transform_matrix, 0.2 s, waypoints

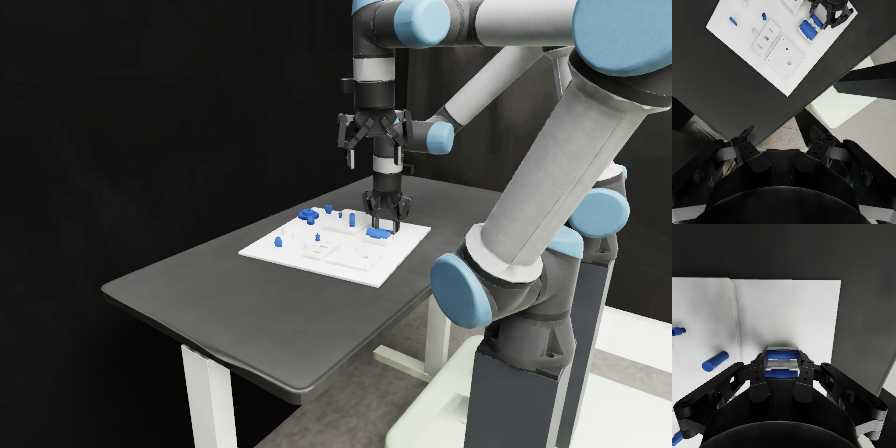R 454 -28 37, -1 0 -100, -99 -14 1, 45. L 326 254 288, -4 1 -100, -67 -74 2, 85. Camera -154 1055 527, 54 -76 -37, -81 -58 0
right matrix: 0.140 -0.990 -0.007 0.454 -0.990 -0.140 0.000 -0.028 -0.001 0.007 -1.000 0.037; gripper: 0.045
left matrix: 0.742 -0.670 -0.042 0.326 -0.670 -0.742 0.007 0.254 -0.036 0.023 -0.999 0.288; gripper: 0.085

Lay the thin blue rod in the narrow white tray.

right gripper: 0.060
